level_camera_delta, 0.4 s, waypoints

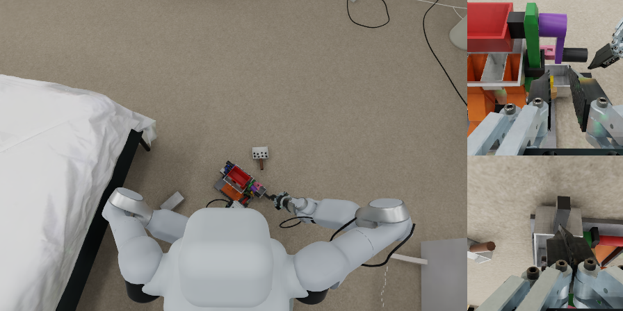R 190 1421 292, -42 83 38, -62 4 -78, 0. L 62 1305 257, 57 48 67, 76 0 -64, 18. Camera 1495, 0 94 34, 100 0 0

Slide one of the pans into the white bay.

R515508484501500503500 L500500500500500500501
